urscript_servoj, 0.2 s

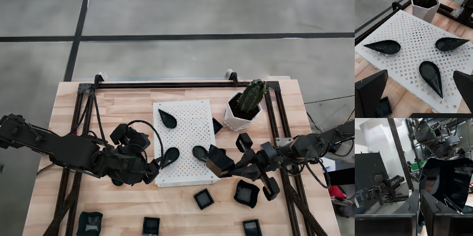R joints 20 51 31 25 6 16, -104 -130 327, -25 96 9, 92 27 -27, 1. L joints -17 86 85 -59 -35 -45, -20 93 273, 40 -59 -69, -80 -59 4, 79. Camera -191 22 914, 39 -1 -92, -2 -100 0
servoj([0.3516, 0.8954, 0.5455, 0.4325, 0.0962, 0.2768]) # right
rq_move(252) # right
servoj([-0.3039, 1.4935, 1.4781, -1.0225, -0.6058, -0.7921]) # left
rq_move(1) # left

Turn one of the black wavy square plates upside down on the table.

rq_move(255) # right
servoj([-0.3707, 1.5646, 1.5558, -1.0439, -0.7498, -0.7097]) # left
rq_move(0) # left
